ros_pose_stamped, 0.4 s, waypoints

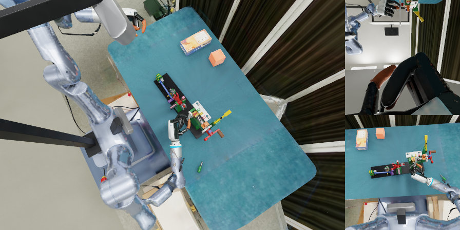R 363 -101 202, 94 9 -34, -9 100 0, 9, tips -33 97 108, -57 107 136, -43 77 79, -57 76 66, -73 78 56. L 332 305 402, 11 -99 -3, 99 11 1, 23, tips 13 95 118, 35 121 141, 30 83 80, 44 81 69, 59 84 56. Camera 197 -224 1051, 12 20 -97, 87 -50 0
right_pose: {position: {x: 0.3630, y: -0.1010, z: 0.2016}, orientation: {x: -0.040, y: 0.818, z: 0.026, w: 0.573}}
right_gripper: {position: 0.0093}
right_thumb: {thumb_x: -0.0327, thumb_y: 0.0971, thumb_z: 0.1076}
right_index: {index_x: -0.0568, index_y: 0.1075, index_z: 0.1361}
right_middle: {middle_x: -0.0426, middle_y: 0.0771, middle_z: 0.0787}
right_ring: {ring_x: -0.0569, ring_y: 0.0762, ring_z: 0.0661}
right_little: {little_x: -0.0726, little_y: 0.0781, little_z: 0.0564}
left_pose: {position: {x: 0.3324, y: 0.3051, z: 0.4017}, orientation: {x: 0.481, y: 0.532, z: -0.464, w: 0.520}}
left_gripper: {position: 0.0229}
left_thumb: {thumb_x: 0.0128, thumb_y: 0.0949, thumb_z: 0.1177}
left_index: {index_x: 0.0348, index_y: 0.1214, index_z: 0.1408}
left_middle: {middle_x: 0.0300, middle_y: 0.0834, middle_z: 0.0797}
left_ring: {ring_x: 0.0444, ring_y: 0.0814, ring_z: 0.0693}
left_little: {little_x: 0.0585, little_y: 0.0843, little_z: 0.0563}

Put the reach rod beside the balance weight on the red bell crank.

right_pose: {position: {x: 0.3678, y: -0.1007, z: 0.2010}, orientation: {x: -0.040, y: 0.818, z: 0.026, w: 0.573}}
right_gripper: {position: 0.0000}
right_thumb: {thumb_x: -0.0328, thumb_y: 0.0970, thumb_z: 0.1078}
left_pose: {position: {x: 0.3325, y: 0.3051, z: 0.4018}, orientation: {x: 0.481, y: 0.531, z: -0.465, w: 0.520}}
left_gripper: {position: 0.0277}
left_thumb: {thumb_x: 0.0125, thumb_y: 0.0953, thumb_z: 0.1171}
left_index: {index_x: 0.0348, index_y: 0.1206, index_z: 0.1406}
